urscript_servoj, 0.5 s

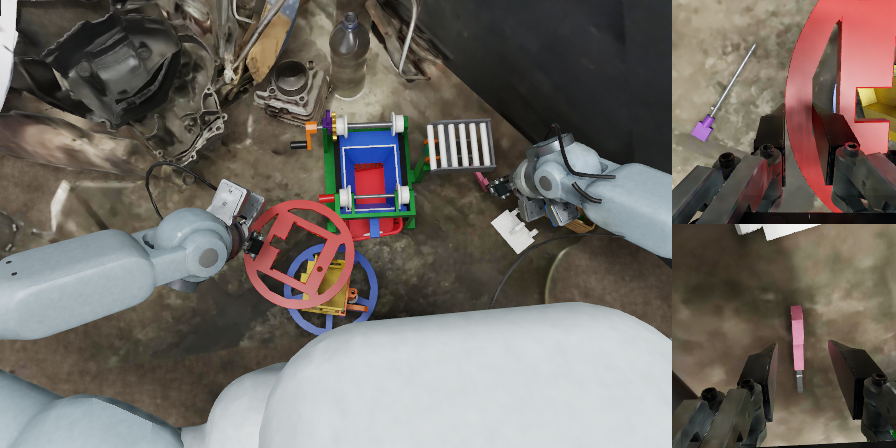R joints -23 33 -55 83 -101 34 -12, 409 -326 72, 23 9 -97, -36 93 0, 35. L joints -1 -26 79 -122 -98 33 -41, 317 183 214, 24 -14 -96, -52 -86 -1, 17. Camera 104 48 1194, 22 -2 -98, -9 -100 0
servoj([-0.4071, 0.5744, -0.9612, 1.4463, -1.7713, 0.5849, -0.2171]) # right
rq_move(166) # right
servoj([-0.0153, -0.4521, 1.3813, -2.1232, -1.7165, 0.5711, -0.7155]) # left
rq_move(213) # left

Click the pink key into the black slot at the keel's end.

servoj([-0.3970, 0.5770, -0.9715, 1.4412, -1.7680, 0.5843, -0.2204]) # right
rq_move(164) # right
servoj([0.0893, -0.5413, 1.4000, -2.2511, -1.8848, 0.2727, -1.0576]) # left
rq_move(255) # left
